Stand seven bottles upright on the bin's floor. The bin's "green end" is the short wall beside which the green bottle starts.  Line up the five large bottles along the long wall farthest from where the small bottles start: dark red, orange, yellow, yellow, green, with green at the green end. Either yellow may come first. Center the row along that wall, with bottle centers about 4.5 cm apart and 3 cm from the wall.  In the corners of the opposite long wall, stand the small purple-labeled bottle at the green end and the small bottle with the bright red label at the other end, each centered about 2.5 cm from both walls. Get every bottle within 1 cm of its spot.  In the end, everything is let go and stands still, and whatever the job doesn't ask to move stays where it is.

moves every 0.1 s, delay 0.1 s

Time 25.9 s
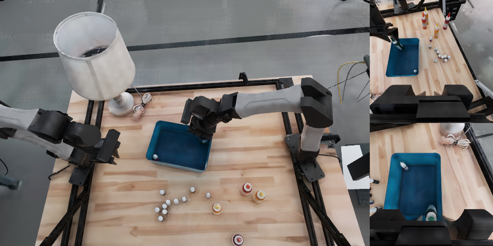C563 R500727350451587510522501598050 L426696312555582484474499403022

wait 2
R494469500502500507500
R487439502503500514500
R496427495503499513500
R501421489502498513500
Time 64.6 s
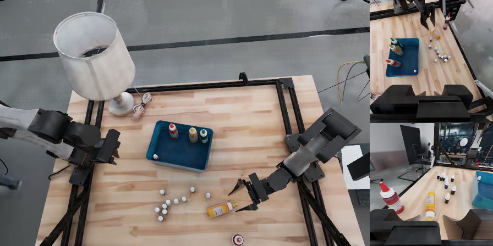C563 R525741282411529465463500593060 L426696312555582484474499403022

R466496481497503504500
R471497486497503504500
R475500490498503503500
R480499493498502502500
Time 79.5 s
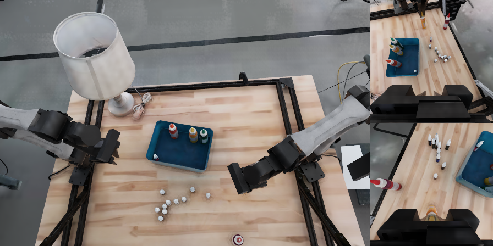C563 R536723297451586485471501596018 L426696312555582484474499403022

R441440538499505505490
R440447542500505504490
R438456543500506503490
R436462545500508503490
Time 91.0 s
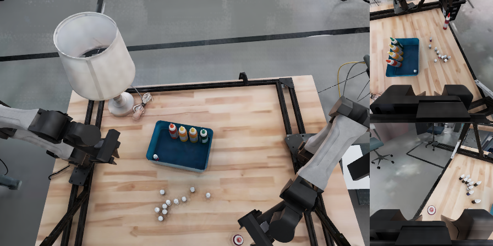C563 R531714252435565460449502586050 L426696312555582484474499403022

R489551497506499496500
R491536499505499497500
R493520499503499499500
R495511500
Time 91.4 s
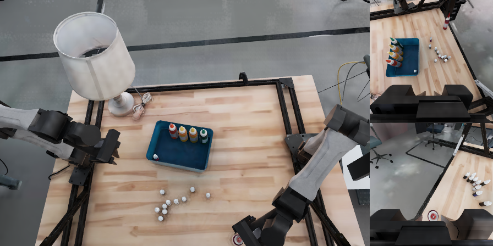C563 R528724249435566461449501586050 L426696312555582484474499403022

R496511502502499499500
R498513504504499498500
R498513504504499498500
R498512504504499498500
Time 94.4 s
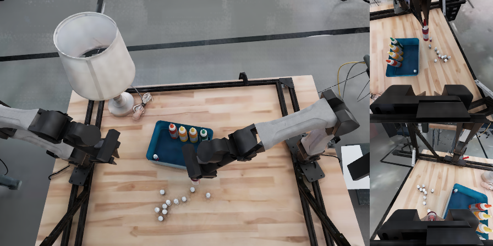C563 R489703302428567483477500597018 L426696312555582484474499403022

R448479558499508505490
R447480559500508506490
R447482560500508506490
R447482561500507506490
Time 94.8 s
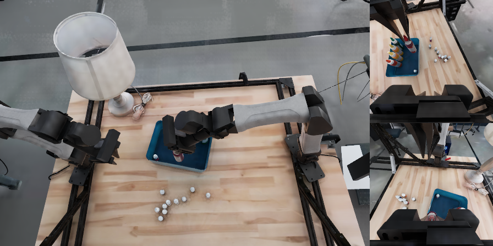C563 R473702325427568493491500600018 L426696312555582484474499403022

R446483562501507506490
R453487554501505506490
R460490547501503506490
R479505528500500502490
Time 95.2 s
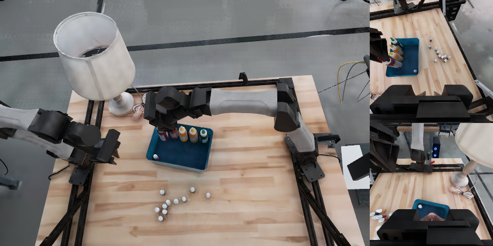C563 R458704347426567502502499600018 L426696312555582484474499403022

R493518515499498498490
R497511503500497500490
R495501497500496502490
R495496496500497503490
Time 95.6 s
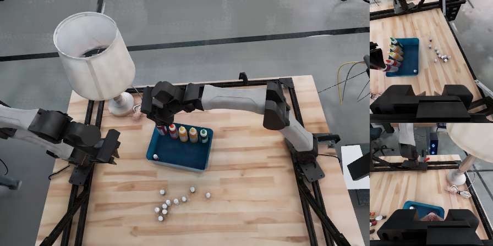C563 R456710354428569502503500600018 L426696312555582484474499403022

R495495496500498503490
R495495497500498502490
R496496497
R496496497
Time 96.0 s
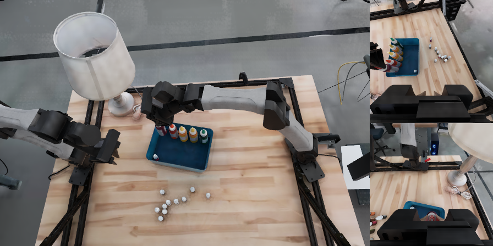C563 R455710354427569502502500600018 L426696312555582484474499403022

R496495497
R496495498
R497494498
R497494498
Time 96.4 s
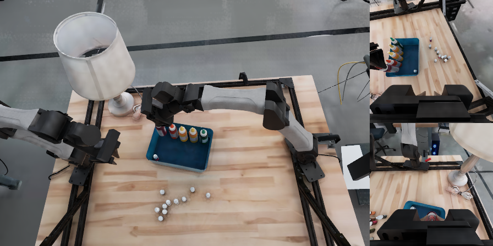C563 R455710354428569501501500600018 L426696312555582484474499403022

R497494499
R497494499
R497495499
R498497499
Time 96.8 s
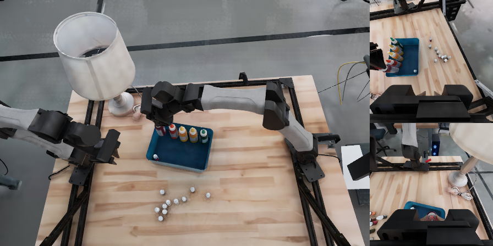C563 R455709354427568501501500600018 L426696312555582484474499403022

hold
hold
hold
hold
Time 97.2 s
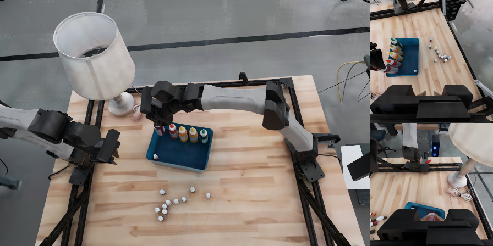C563 R455708354426568501501500600018 L426696312555582484474499403022

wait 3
R503503503500501501490
R506507505
R509519507500502500490
R514528508499503497490
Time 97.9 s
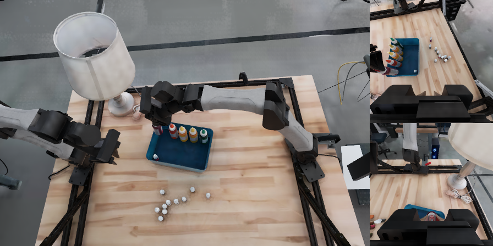C563 R453710354425566501501499600018 L426696312555582484474499403022

R514528511500503498490
R511526514500503499490
R511525514500503498490
R511525512499503497490
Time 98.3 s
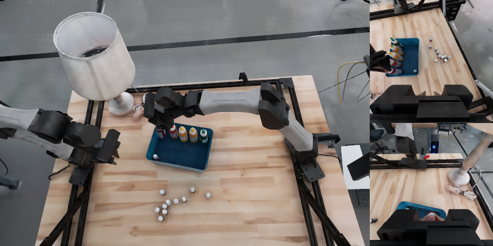C563 R454720356426567502502500600018 L426696312555582484474499403022

R509521510500503498490
R509521507500502498490
R509519505499502497490
R510516505499502496490
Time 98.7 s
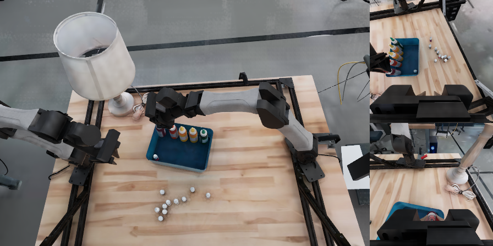C563 R454723358424565503503499600018 L426696312555582484474499403022

R509514505499502497490
R509514505499502497490
R509514505499502497490
R510514505499502496490
R508511504499501497490
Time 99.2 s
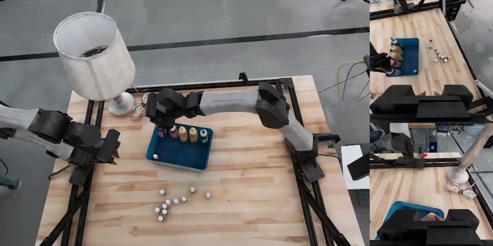C563 R454724358425566503504499600018 L426696312555582484474499403022

R505506502
R504504500
R504505500
R504504500
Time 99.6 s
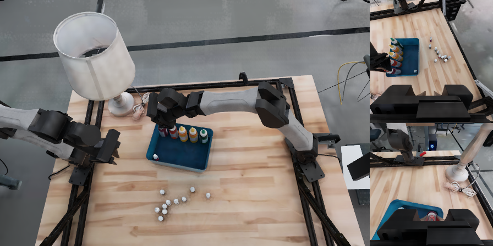C563 R455725359425566503504500600018 L426696312555582484474499403022

R504504500
R504504500
R504504500
R504503500
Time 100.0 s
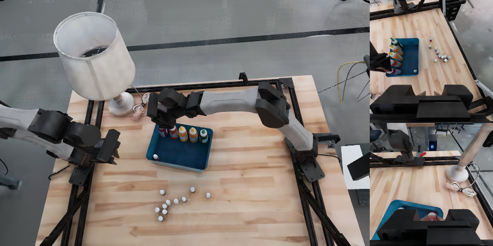C563 R455725359425566503504500600018 L426696312555582484474499403022

R503504500
R503504499
R503503499
R503503500
R502503499
R502503500
R501502500
R501502499
R500502500
R500502500
hold
R500502500
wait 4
R500502500500500499532
R500502500500501499532
R500502500500500500529
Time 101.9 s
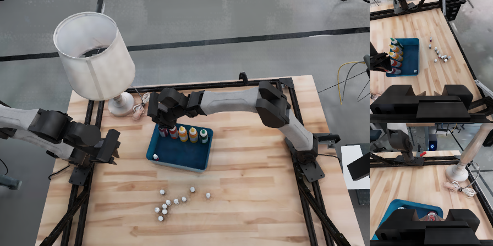C563 R457727359427568503504501600031 L426696312555582484474499403022

R490492502502500505508
R487484502502500507500
R490485501501500505500
R492487501501500504500
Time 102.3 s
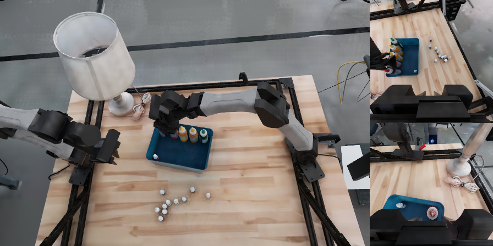C563 R458730359429570503505501600050 L426696312555582484474499403022

R492487500501500504500
R492487500501500504500
R482463502502500508500
R473440504503500513500
